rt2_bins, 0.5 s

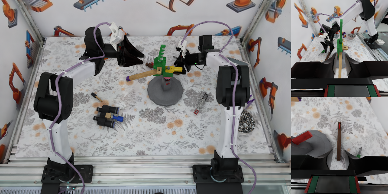R 517 -159 53, 27 83 -49, 95 -30 2, 42. L 417 10 240, -8 -100 4, -100 8 2, 29. Camera -177 -3 948, 50 -1 -87, 0 -100 1

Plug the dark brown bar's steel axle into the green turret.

0 130 135 121 127 129 129 141 128 128 128 128 128 128 176
